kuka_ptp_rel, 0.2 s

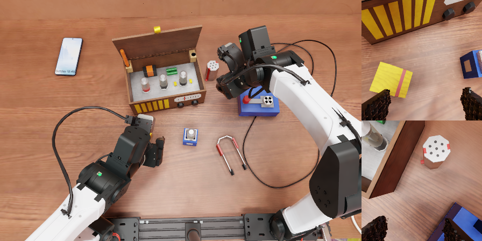R joints 15 104 80 -45 -10 -17, 408 -121 124, 34 25 -91, 55 -83 -2, 57. L joints -32 59 27 -19 -7 -18, 247 111 97, 58 -25 -77, -26 -96 12, 68. Camera 65 30 792, 32 -1 -95, -3 -100 0

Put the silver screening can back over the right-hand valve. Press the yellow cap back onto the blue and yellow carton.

R: PTP_REL {A1 -2.66, A2 3.47, A3 -0.96, A4 11.70, A5 -5.28, A6 -3.73}
R: GRIP(55.4)
L: PTP_REL {A1 -5.20, A2 6.53, A3 4.50, A4 -5.31, A5 -9.06, A6 -15.64}
L: GRIP(67.7)
